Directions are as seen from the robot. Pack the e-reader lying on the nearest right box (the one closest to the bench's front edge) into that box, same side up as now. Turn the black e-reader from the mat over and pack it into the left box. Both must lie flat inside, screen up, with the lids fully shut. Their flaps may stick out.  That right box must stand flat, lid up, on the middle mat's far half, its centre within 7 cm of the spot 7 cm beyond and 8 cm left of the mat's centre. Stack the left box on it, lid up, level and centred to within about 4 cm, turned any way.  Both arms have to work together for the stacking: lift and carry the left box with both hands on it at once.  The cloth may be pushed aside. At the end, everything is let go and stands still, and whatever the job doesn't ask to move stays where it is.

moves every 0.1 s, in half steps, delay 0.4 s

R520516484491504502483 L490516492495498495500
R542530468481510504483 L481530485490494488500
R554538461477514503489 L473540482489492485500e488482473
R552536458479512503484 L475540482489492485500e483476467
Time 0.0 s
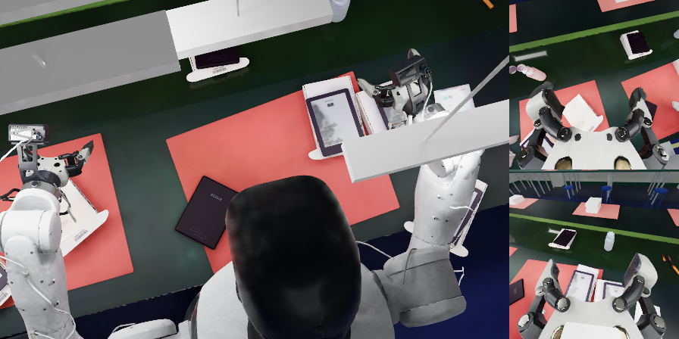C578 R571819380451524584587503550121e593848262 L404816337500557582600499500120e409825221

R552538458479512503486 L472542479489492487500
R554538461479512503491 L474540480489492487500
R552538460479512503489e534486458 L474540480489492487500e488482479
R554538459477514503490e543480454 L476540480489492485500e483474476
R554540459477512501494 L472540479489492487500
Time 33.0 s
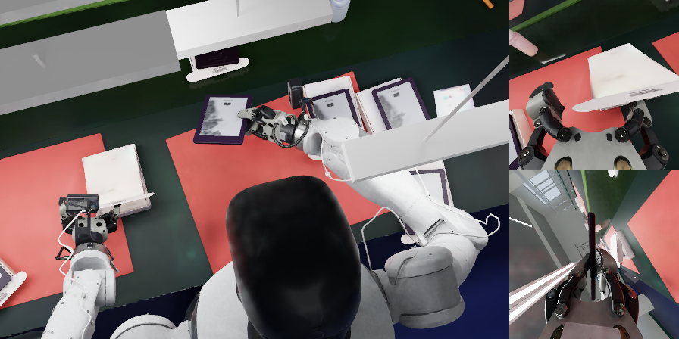C578 R494851361413531537511587453009e609837285 L406870317484550585597522506120e400799196

L489450541492500498500
L489448539
L490452545498502502500
L487460550492502500500
L485460548e488506534
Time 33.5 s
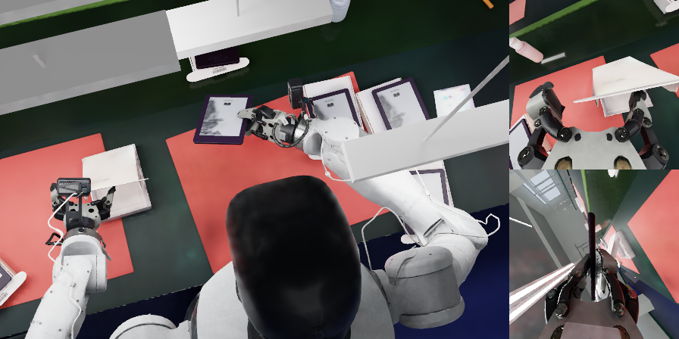C578 R494851361413531537511587453009e609837285 L404860323484554583598521505120e397794200

R476502480506490493492 L486470546500500502500e495520532
R453506461513480489492 L485480548496500499500
R450502460512480490492 L486478546
R451504460512480490492 L483480547498498500500
R446506457515476489492 L485486550
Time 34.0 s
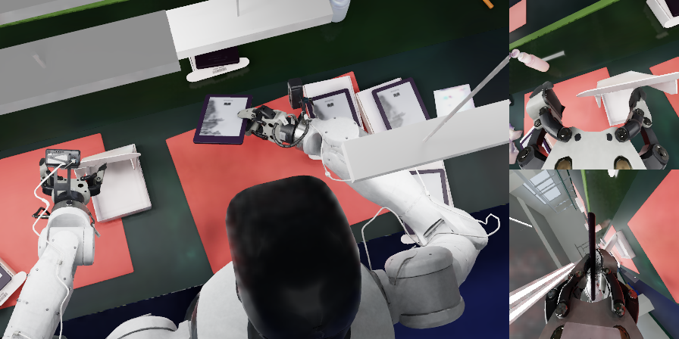C578 R494852360413532537512588454009e609837286 L401850334485558580598521503120e393794209

R451506460512480490492 L486484546
R453506463512480490492 L489490541500500500500
R448508458515478489492 L487498540498500500500
R453506463512480490492e467502521 L488498536
R451506462512480490492e463502520 L488498534
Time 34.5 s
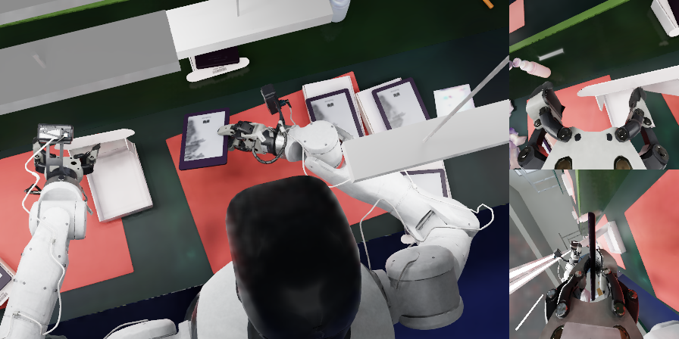C578 R482853350410536524528591468009e604836292 L398847345485560578598521503120e393801218

R445508461513480489492 L488500536498500500500
R446506459512480490492 L488502534
R444508465510484492492 L498478510498500500495
R440514468510486490492 L509456486496500499495
R434514465510484492492 L512440476498502500500
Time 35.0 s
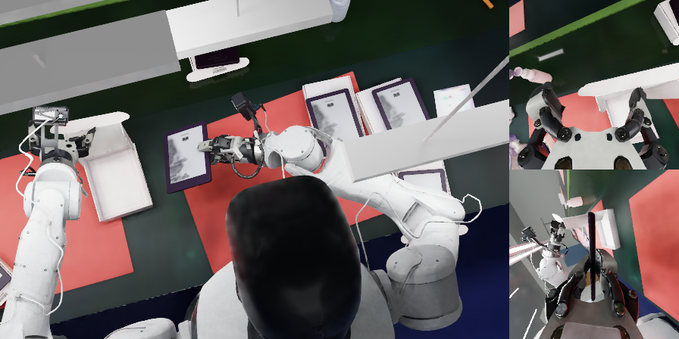C578 R470855341410542513540590485009e597836297 L395847354485561578598521503120e395806226

R456508476505490495492 L507460485
R454512484505494497492 L509482496492502498470
R442516483505494495492 L520492504483504494471
R430518476505494497492 L524482513483506492481
R454510486 L514484511491504496500
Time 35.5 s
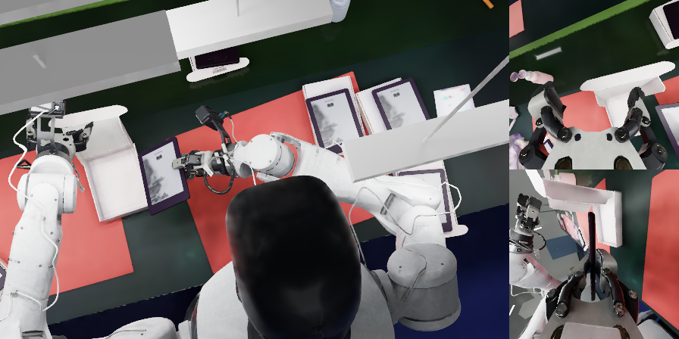C578 R456857332412547505547588499009e585835303 L396839354487563576598519501116e394805228

R454516488500498498492 L514488511491504496470
R444518492 L518492510485506495470
R439516486 L517488514487506495481
R451514491e450502487 L513488513491504496500
R474510496e472504488 L520490513485506493471
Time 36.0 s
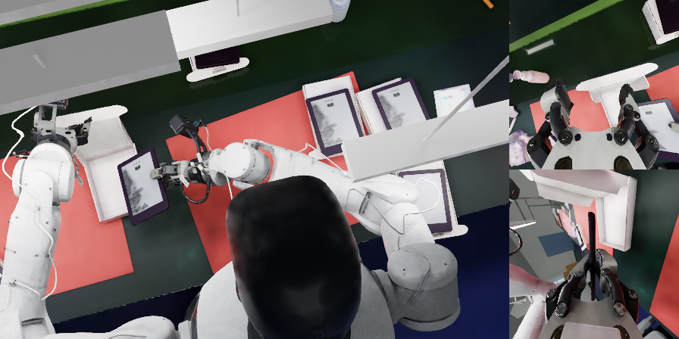C578 R443860327413549502549587503009e574835304 L400837354492572568599515496082e394805235

R491504496 L524490513481508492471
L521486517485506493481
L510490510493502496500e496474526
L508494508492502498470e492470519
L503496505490502500471
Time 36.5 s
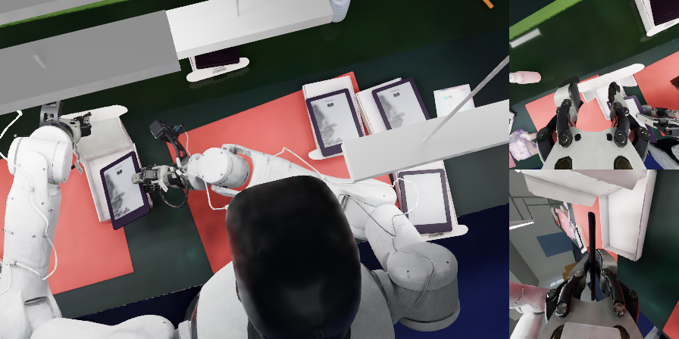C578 R433863325413550502550587504009e564835303 L405835357500582558599508488041e395804244

L508494508491504496483
L510494508491504496500
L511494507491502496500e495470521
L513494507493504496500e494462519
L497494503
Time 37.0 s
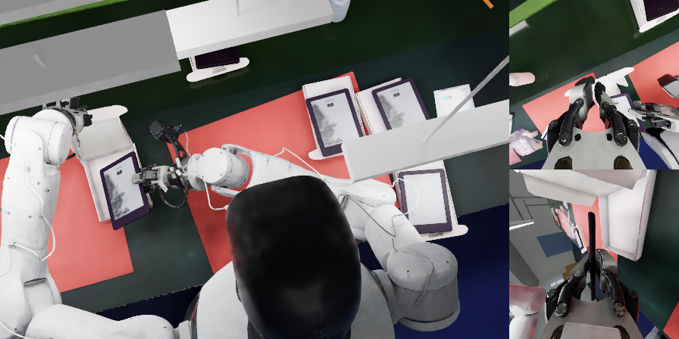C578 R432864325413550502550587504009e563835302 L408834359505587550599503484000e396800253

L496496501
hold
hold
hold
R484524509502498500492
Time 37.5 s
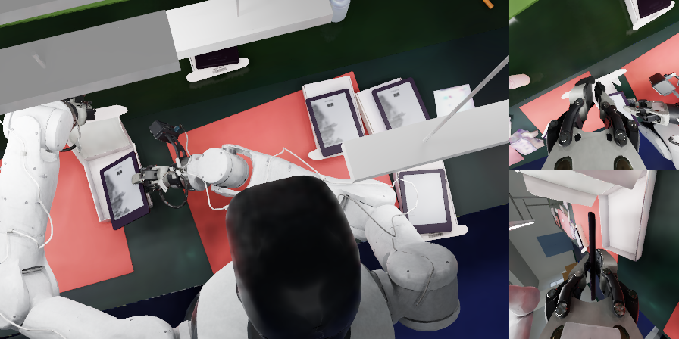C578 R432864325413550502550587504009e563835302 L411833360509589545598500481000e396796257

R467546517
R472550516
R473548512
R469550510
R472538516
R473520527
R478506534
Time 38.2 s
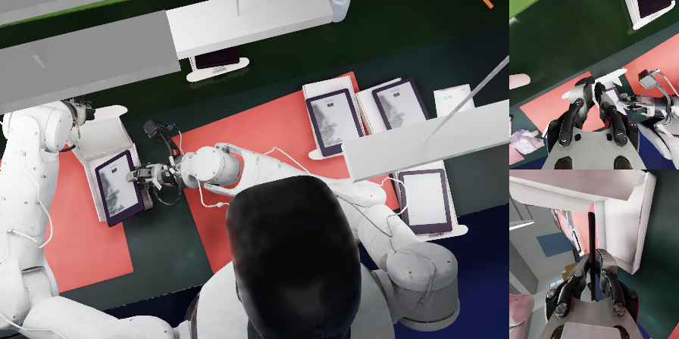C578 R427871328413549502549587505009e557833302 L411833360509589545598500481000e396796257

R484504533
R493502523
R497508512506498501492
R497514505510498502492
R500514502508500502492
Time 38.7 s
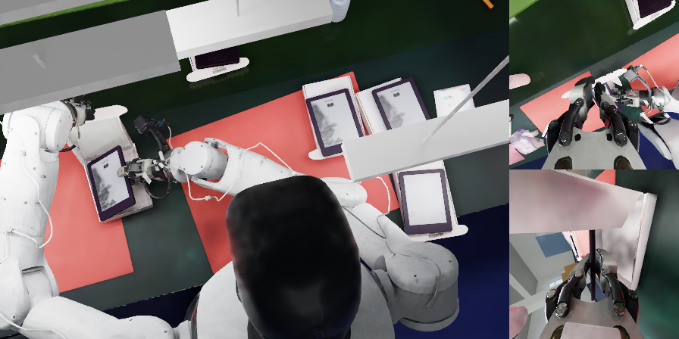C578 R421878333413549502549587505009e547829302 L411833360509589545598500482000e396796257

R502512500506500501492
R503516497508500502492
R505518497508500502492
R505520495508500502492
R505518497508500500492
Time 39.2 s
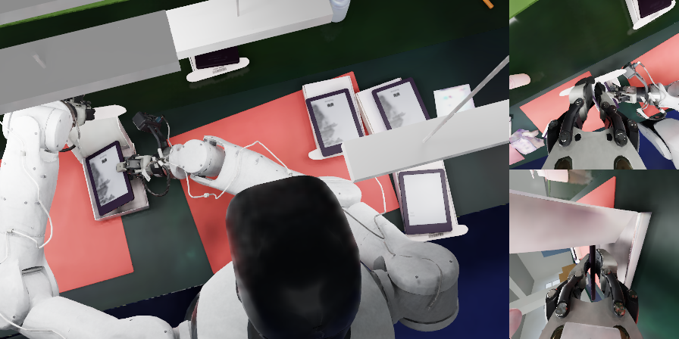C578 R420880336412547504548587509009e544827302 L411833360509589545598500482000e396796257

R505512497
R502504498
hold
hold
hold
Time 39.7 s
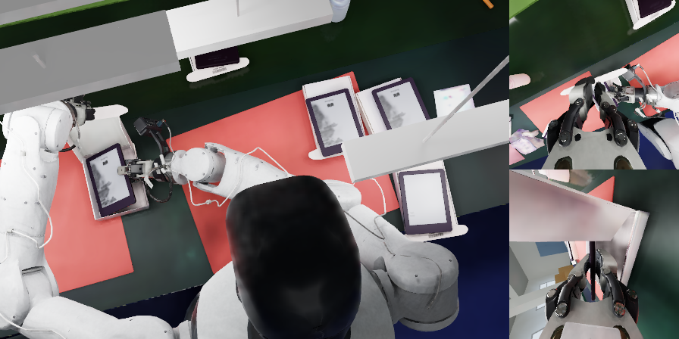C578 R420883335411546507546587515009e545829300 L411833360509589545598500482000e396796257

R498502500500506500492
R492502500500514498492
R493500496502510490514
R491492494505500485508
R493488496510496484522
R492488498510496484516
R512490503506496491511
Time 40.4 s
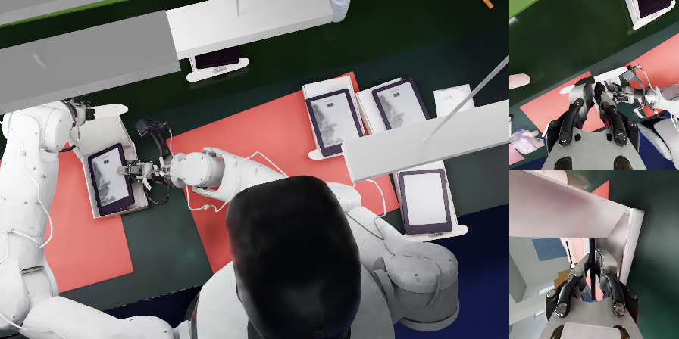C578 R420884335413548512549586513010e545829299 L411833360509589545598500482000e396796257

R531488509
R550494515
R553492512
R556472506
R563454504
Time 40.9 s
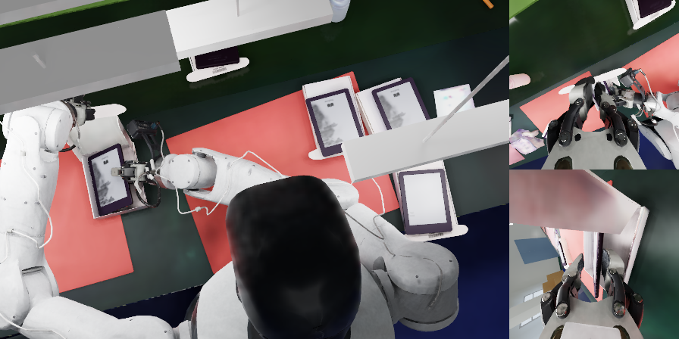C578 R420881335418556514558580519032e545828301 L411833360509589545598500482000e396796257

R565442504
R567440505
R540464503
R515488499
R503502497
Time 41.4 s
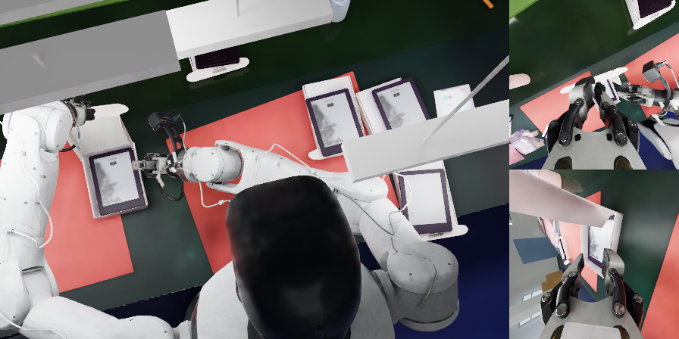C578 R434875337419557514558579519032e560831306 L411833360509589545598500482000e396796257

R502504498
R502506498
R502506498
R502504500
hold
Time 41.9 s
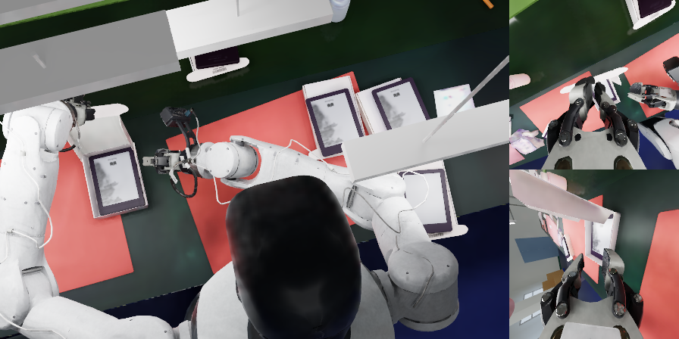C578 R440868338418556514558579519032e569832308 L411833360509589545598500482000e396796258

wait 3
R525500497501502496500 L495502530
R550502495501502494500 L489504559
R555500494503500497500 L491504566
R559500495503500495506 L492520556e521482546
R567498492503502495506 L493538548e518486537
R551498493 L493536529
R553500493503500497500 L499544514
R563498494504500493500 L501556504
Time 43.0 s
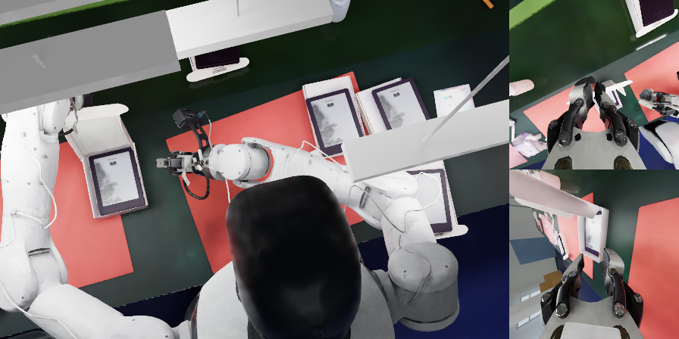C578 R450869337421559515561577520033e576832307 L409834370509589545598500481000e400795265

R552498495503502495500 L503554497
R543496493503500497506 L509528467
R546498494501500496506 L515504442
R556500496501502494500 L516498428e460492432
R557500494503502495500 L519504426e464488432
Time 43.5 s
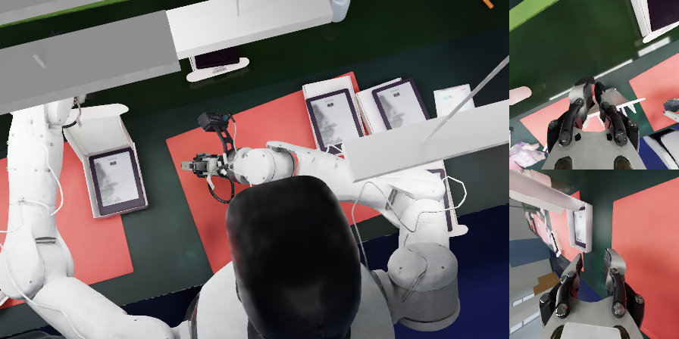C578 R465870335424563517566573521038e590831306 L408844375508589545598500482000e401795268

R555500492 L517510424
R555500494503500497500 L519512424
R554498496503500495505 L518520430
R555496494503500495505 L517528432
R555498494503502495500 L518536430
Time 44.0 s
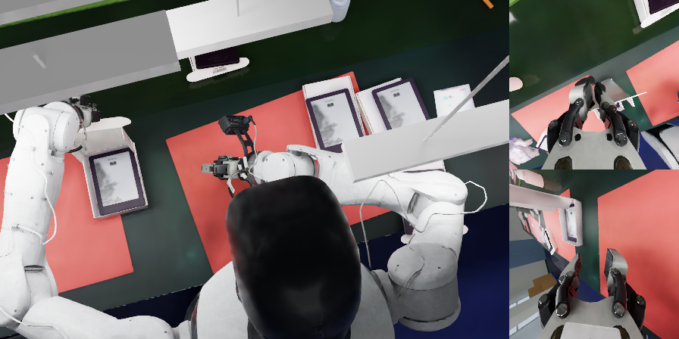C578 R478870334427566519569569521043e600829304 L411845361508589545598500482000e395795255

R557500492501502494500 L517540434
R557500492501500494500 L516546436
R555500494503500495500 L516548438
R553498493 L515556442
R555498494503502497500 L514562446
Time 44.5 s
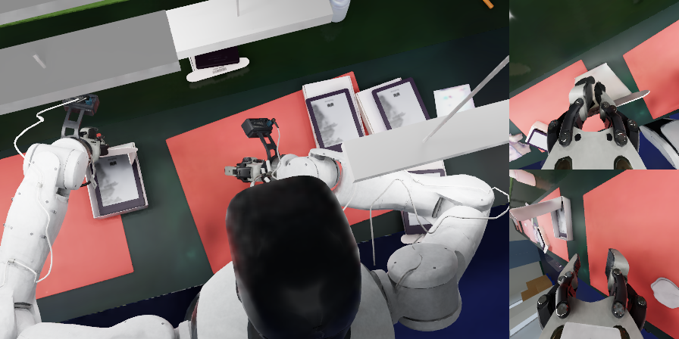C578 R492870333431569521572565522047e612825301 L415851344508589545598500482000e390793240

R556500496503502495500 L513572443
R555500494503500495500 L511574449
R557500494503500495500 L509572461
R555498494501502494500 L510572465
R561498493503502495500 L507572471
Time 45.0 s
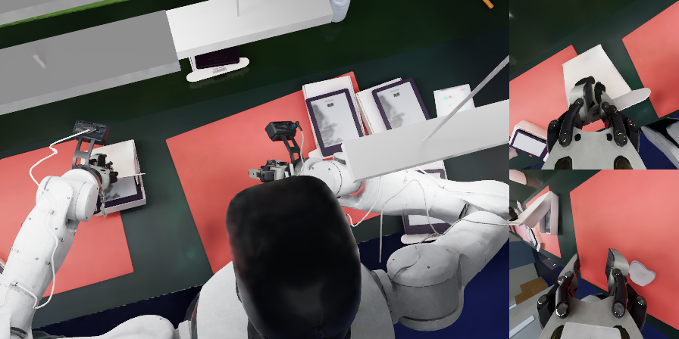C578 R506871331435572523576561523048e624818297 L418862331509589546598500482000e388790230

R567498494503500495500 L508570475
R552502495 L506552483
R552500495503500495500e528462474 L505540489e509526498
R563500494504500493500e532450468 L501534496e508526500
R553502493501502494500 L503526497
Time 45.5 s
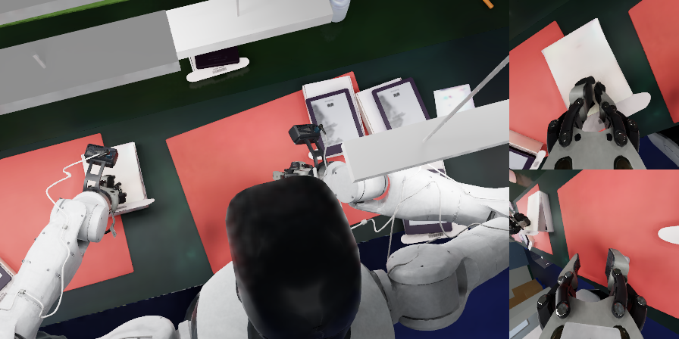C578 R521871330439575525579557523048e633808291 L420879324508589545598500481000e389792227

R544500496501502496500 L507484497
R544498494503500497500 L512446501
R554500496503500495500 L513424505
R534500495 L508446508
R544502497501500496500 L513464499511500488514
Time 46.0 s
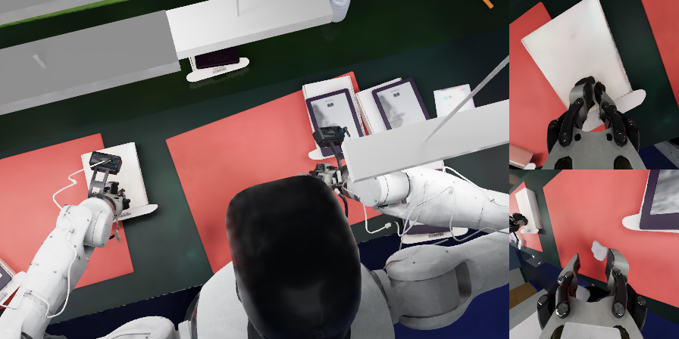C578 R535872329443578526582552523048e641796285 L420887321508589544598500482000e390796226

R559502495503500495500 L517472487517498477509
R554504496504502493500 L510482482514498485507
R553502491501502494500 L511496478514498483506
R561500491501500494500 L517498479518500475507
R554504496501500494500 L508506475512500482505
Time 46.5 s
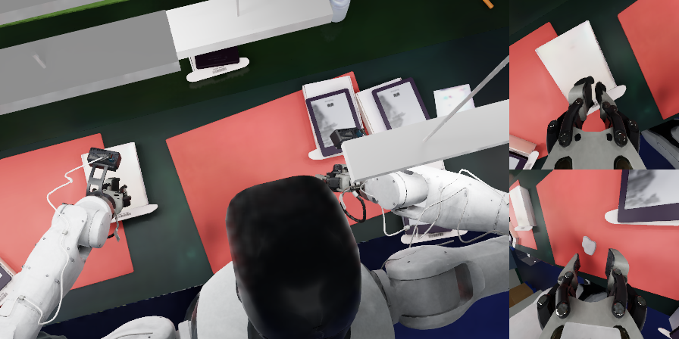C578 R547872329445579528584549524048e644785282 L424874322514586549598494482006e389789223

R552504495501500494500 L508508475512498482509
R565502494503502495500 L515504477515498477508
R556504496504502493500 L509508477510498482505
R557506492502502492500 L517506479509498479509
R563502492501500494500 L527500479512500474508
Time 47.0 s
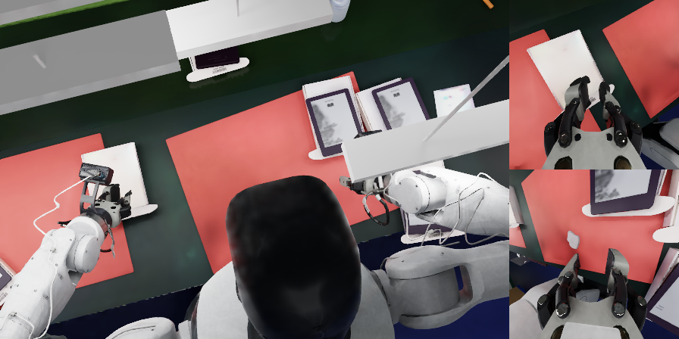C578 R561872327450581530586544525048e645770277 L427871318528574561596480481017e388780217

R557504494501500494500 L521504480509500479505
R557504494502502492500 L536498486501502478507
R563502492504502493500 L560488489498504471507
R555502494503502495500e488464499 L553490493501504478505
R549504492501500494500e489472504 L556488496496504481500
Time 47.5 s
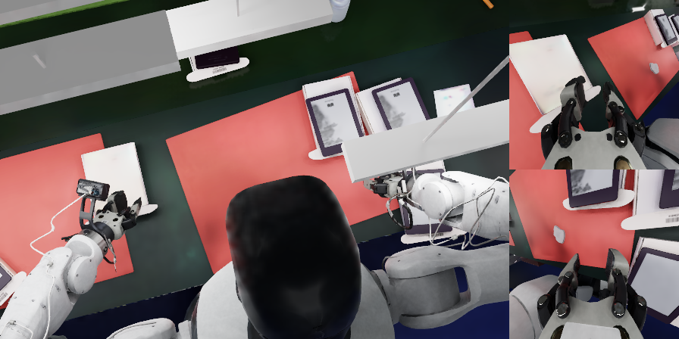C578 R575872326454583532589539525048e644759274 L432871314541559570590464478030e388778216

R549504491 L566484500490506479500
R557502492501502494500 L577476505489510477500
R559504491502502492500 L574472510488510479500
R556502490503500495500 L575472513487510483500
R555502492503502495500 L575472515485510484500
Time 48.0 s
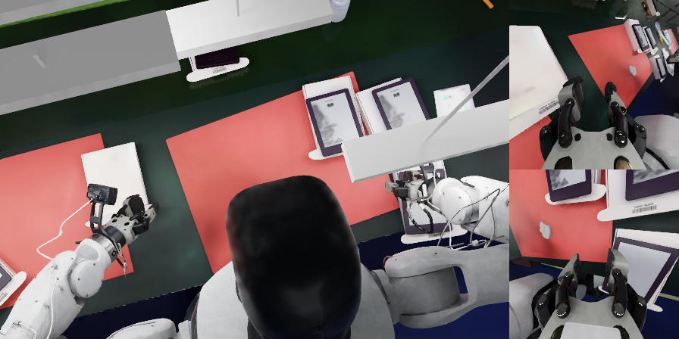C578 R588873324458584534590535525048e642751273 L444869312554552567581446477037e388782216

R536502494 L549480511492506490500
R536502494501500496500 L546478512492506490500e508536508
R545502492501500496500 L561480512485510486500e511548513
R553504491501502494500 L571474514485510484500
R534502493 L546482512492506490500
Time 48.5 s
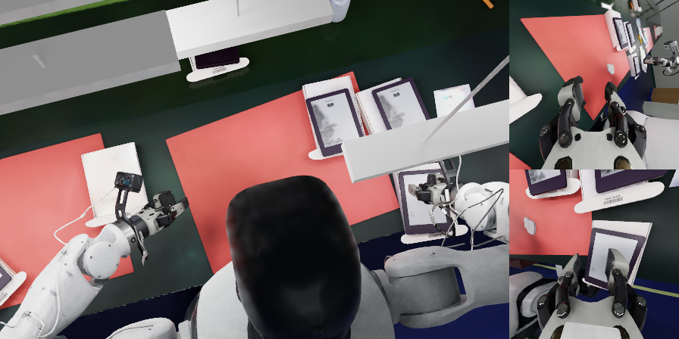C578 R602873323463586536592530524048e640746272 L462863313567550555569431479037e389789219

R528502494501500496500 L537484510494504492500
R528500496 L535488508491504494500
R526500495 L535486508494506492500
R521500497500500498500 L527488508495504493500
R517502496 L521492507495502495500
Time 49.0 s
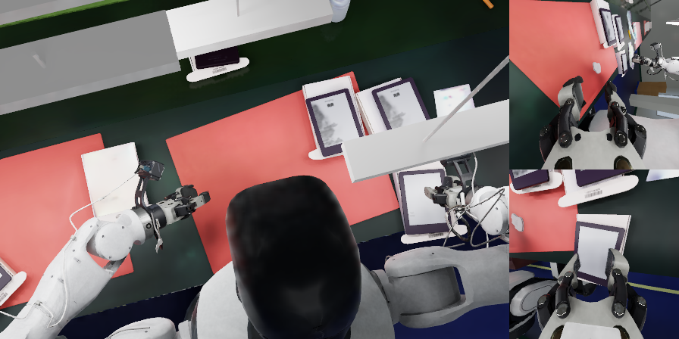C578 R611874321466586538594526524048e639744271 L475859315575549545561423483037e391798223

R513502497500500498500 L518494504
R511500496 L516496503497502497500
R509500498 L516496502
R511500498 L516494503497502497500
R509500498502500498500 L516494503497504497500
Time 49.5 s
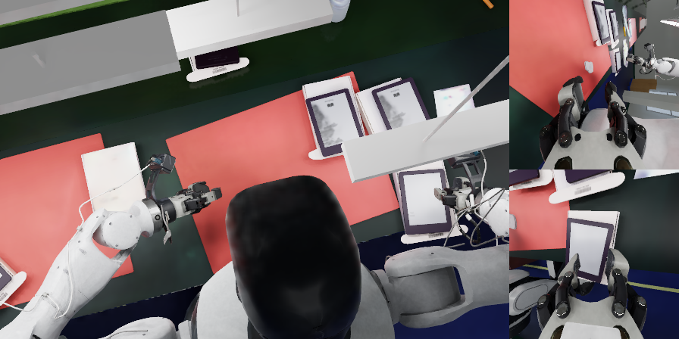C578 R617874321468587538594524524048e638744271 L482857316578548540557419486037e393803227

R507502497 L511496505
R503502497 L503498503
hold
hold
hold
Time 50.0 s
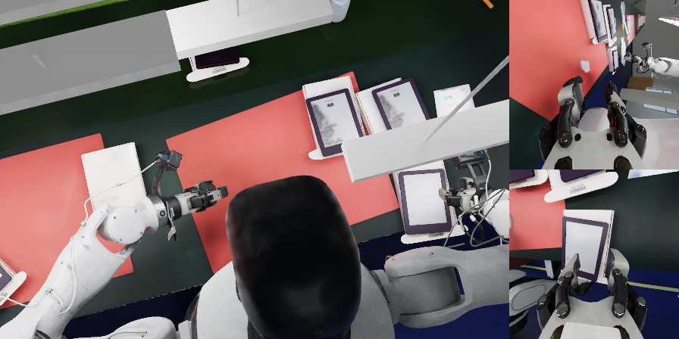C578 R620874320469587539594523524048e638743271 L485855317580547536555417487037e394805229

L507500504499498496500e503506505
L526500510496498489500e509518514
L553502520494496482500e520534531
L582502529492496474500e530546548
L608502530487496468500e541554564
L633504530483498467500e554556580
L655506522482502469500e567552595
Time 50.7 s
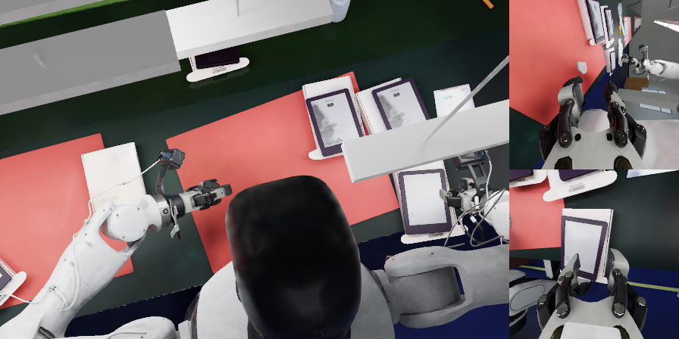C578 R620874320470587539594522524048e638743271 L489855318582544536550414489037e396808232

L670510509481506475500e579544606
L681514495480512481500e592532613
L684520482480514489500e601518615
L679528468484516498500e608500612
L665538457490518508500e612486603
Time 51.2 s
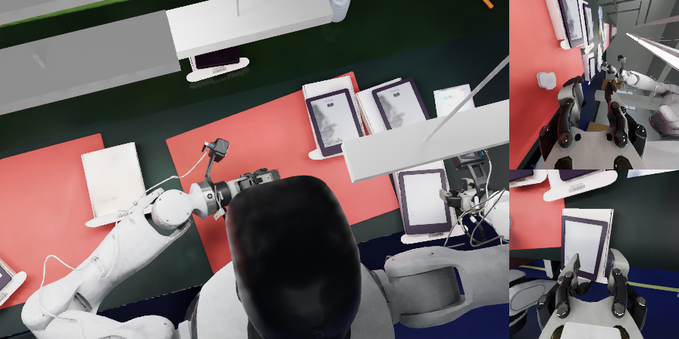C578 R620874320469587539594523524048e638743271 L520856325591525534525403503037e409820250

L646544453497518516500e612474593
L621548455501514521500e608464577
L597550462505512522500e599460563
L574546471510512521500e588460548
L553538483512508519500e572464535
